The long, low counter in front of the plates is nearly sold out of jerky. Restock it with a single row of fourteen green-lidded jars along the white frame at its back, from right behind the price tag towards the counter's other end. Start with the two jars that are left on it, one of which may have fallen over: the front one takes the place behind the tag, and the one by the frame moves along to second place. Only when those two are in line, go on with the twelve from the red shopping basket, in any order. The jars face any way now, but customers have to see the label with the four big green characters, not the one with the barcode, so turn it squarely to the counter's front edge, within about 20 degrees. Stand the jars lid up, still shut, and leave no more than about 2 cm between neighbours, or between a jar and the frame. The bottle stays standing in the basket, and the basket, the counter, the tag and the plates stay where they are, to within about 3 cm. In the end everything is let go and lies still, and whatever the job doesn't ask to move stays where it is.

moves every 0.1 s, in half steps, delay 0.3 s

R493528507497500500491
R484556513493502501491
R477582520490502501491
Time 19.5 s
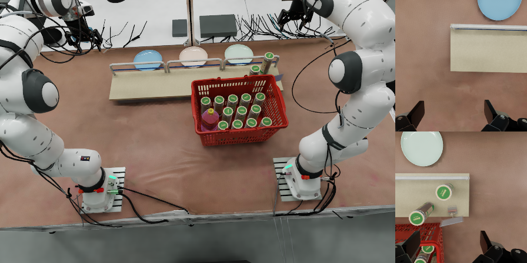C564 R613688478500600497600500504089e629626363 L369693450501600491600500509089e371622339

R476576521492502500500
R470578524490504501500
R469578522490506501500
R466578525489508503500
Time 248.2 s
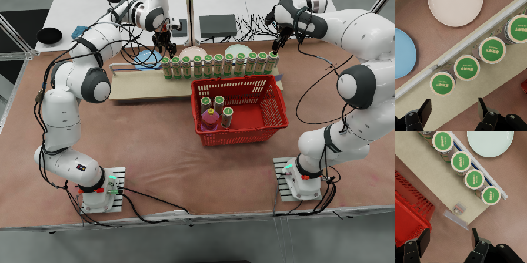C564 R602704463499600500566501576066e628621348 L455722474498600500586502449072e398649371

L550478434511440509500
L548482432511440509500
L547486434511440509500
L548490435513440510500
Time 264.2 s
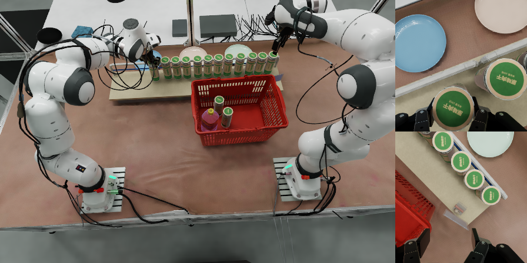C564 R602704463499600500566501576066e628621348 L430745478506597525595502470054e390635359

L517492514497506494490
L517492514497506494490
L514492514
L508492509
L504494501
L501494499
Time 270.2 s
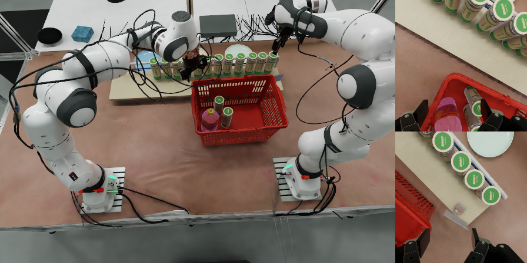C564 R602704463499600500566501576066e628621348 L497715428511599507582487556080e402631344

L579526475493478499500
L581530474492476500500
L588532466490472499500
L575530476492478500500
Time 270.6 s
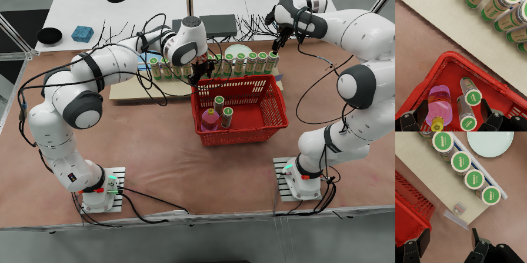C564 R602704463499600500566501576066e628621348 L506717422511599505575488565080e406633344

L578536476492478500500
L579540475492476500500
L585546469492472500500
L575542476492478500500
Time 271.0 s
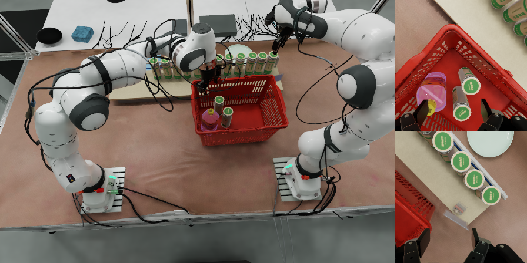C564 R602704463499600500566501576066e628621348 L516720414511599502565491575080e411636344

L574550478492478500500
L574558478492476500500
L576568478492472500500
L568558486494478500500
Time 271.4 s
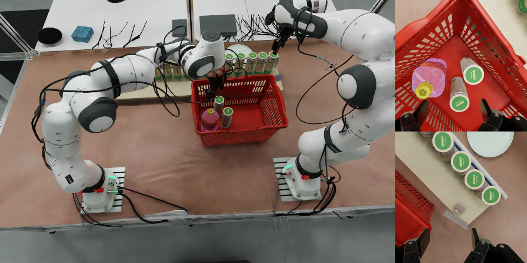C564 R602704463499600500566501576066e628621348 L524725408511599500556494583080e416640345

L564566490496482499500
L555566499497484497500
L548566503497486497500
L542562503499488499500
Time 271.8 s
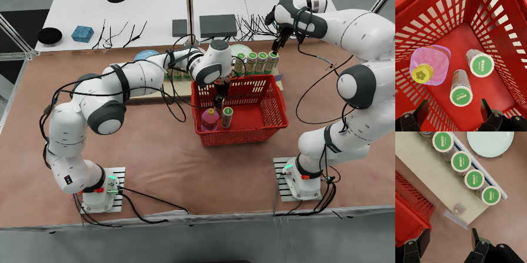C564 R602704463499600500566501576066e628621348 L531733402510599497545499589080e421644345

L540552506499492499500
L534536509500494497500
L531532511
L527530513
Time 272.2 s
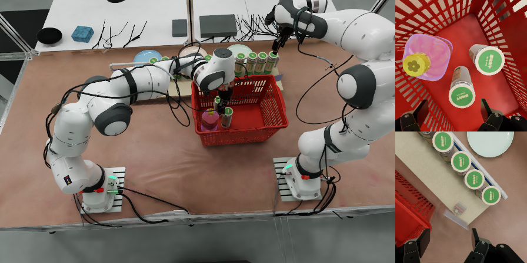C564 R602704463499600500566501576066e628621348 L535741400510599495539500592080e425648346

L524532513
L523534511
L523536511
L521536510
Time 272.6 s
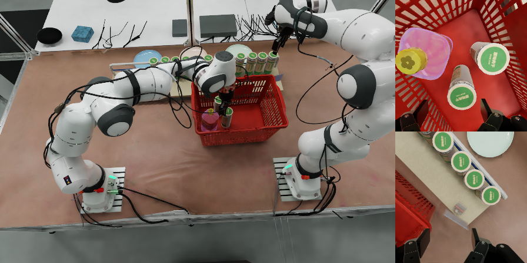C564 R602704463499600500566501576066e628621348 L537744399511599495538501593080e426649347

L521532510
L521526510
L518522510
L518518510
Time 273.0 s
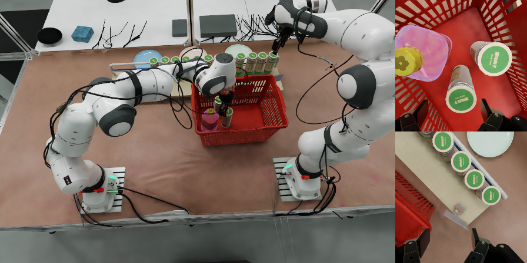C564 R602704463499600500566501576066e628621348 L537747400511599495538501593080e427650347

L518516510
L518516510
L518516510
L516514510
L514510509
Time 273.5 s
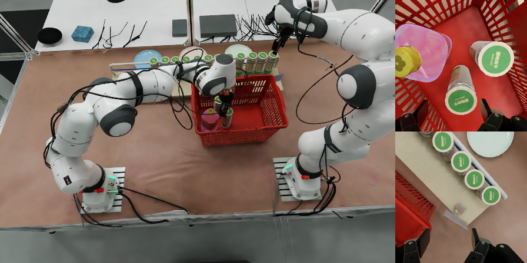C564 R602704463499600500566501576066e628621348 L537748400511599495538500593080e427651347

L510506507
L506500506
L501496504
L497496500
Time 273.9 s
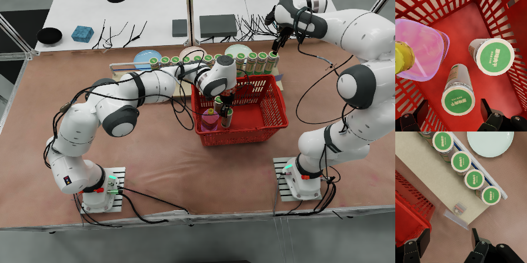C564 R602704463499600500566501576066e628621348 L539750400511599495537500593080e428653348

L496496499
L494498497
L494498497
L494498497
